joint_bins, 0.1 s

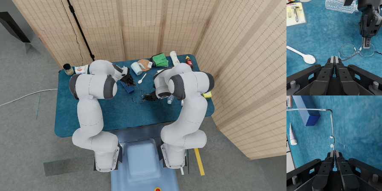R joints -11 21 21 -145 87 141 -112, 399 -49 40, 6 74 -67, -8 -67 -74, 3. L joints -13 22 3 -124 -62 129 89, 520 35 106, -7 -67 -74, -100 10 1, 1. Camera -193 -4 1231, 47 -3 -88, -4 -100 1

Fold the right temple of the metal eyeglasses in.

128 128 128 128 128 128 128 0 127 125 126 119 122 133 134 0
